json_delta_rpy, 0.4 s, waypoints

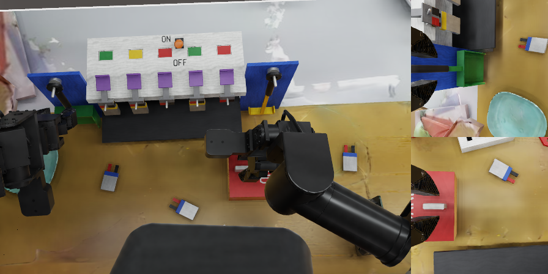R 310 -95 99, 1 20 -98, 100 -2 0, 29. L 401 282 233, 53 1 -85, -2 100 0, 33. Camera 96 1 1104, 27 -1 -96, -4 -100 0

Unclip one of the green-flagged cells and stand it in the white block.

{"right": {"position": {"x": -0.8, "y": -1.3, "z": 10.0}, "rotation": {"roll": -0.2, "pitch": 0.1, "yaw": -0.1}, "grip": 0.29}, "left": {"position": {"x": 0.0, "y": 0.0, "z": 0.1}, "grip": 0.32}}
